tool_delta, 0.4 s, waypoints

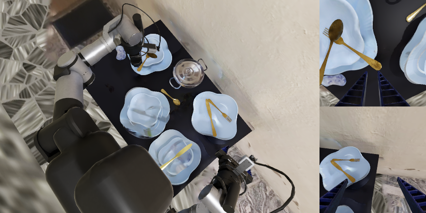R 338 880 9, 54 59 61, 73 4 -68, 103. L -116 980 485, 10 99 -6, 14 -7 -99, 24. Camera 1098, 0 97 25, 100 0 0

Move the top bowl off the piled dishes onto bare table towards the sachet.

L467584504459512463501
